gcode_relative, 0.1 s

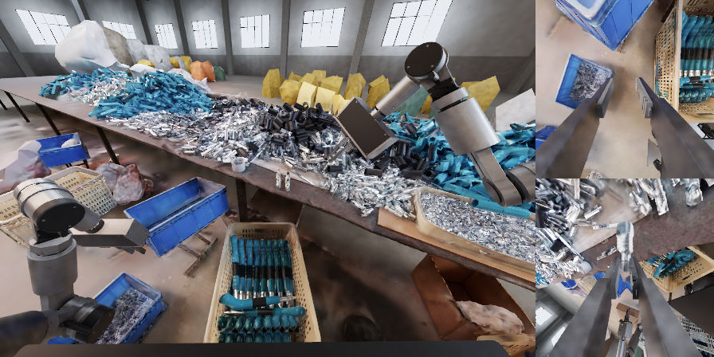R 672 -219 164, 29 42 -86, -80 -38 -46, 11. L 474 394 -54, 28 0 -96, 0 -100 0, 27. Base. Camera 137 0 441, 83 -1 -56, -1 -100 1

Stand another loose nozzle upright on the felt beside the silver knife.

T1 G91 G1 X1.5 Y1.9 Z0.8 A0.6 B-0.1 C-0.3 S0.0
T2 G91 G1 X0.0 Y0.0 Z0.0 A0.0 B0.0 C0.0 S27.6
